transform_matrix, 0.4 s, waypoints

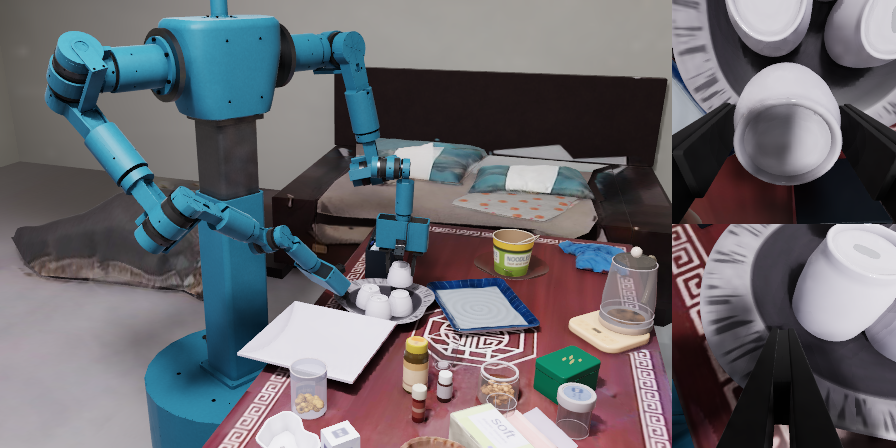R 273 177 47, 5 67 -74, 100 -7 0, 0. L 354 319 105, -5 3 -100, -84 -54 3, 62. Base. Camera 1495 -1003 875, -68 64 -34, 69 73 0
right matrix: 0.053 0.997 0.048 0.273 0.739 -0.071 0.670 0.177 0.671 0.000 -0.741 0.047; gripper: 0.000
left matrix: 0.534 -0.844 -0.053 0.354 -0.844 -0.536 0.033 0.319 -0.056 0.027 -0.998 0.105; gripper: 0.062
base: 0.000 0.000 0.000

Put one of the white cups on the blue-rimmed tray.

right matrix: 0.052 0.997 0.048 0.272 0.738 -0.071 0.671 0.177 0.672 0.000 -0.740 0.047
left matrix: 0.774 -0.633 -0.034 0.420 -0.633 -0.774 0.018 0.393 -0.038 0.008 -0.999 0.115; gripper: 0.055
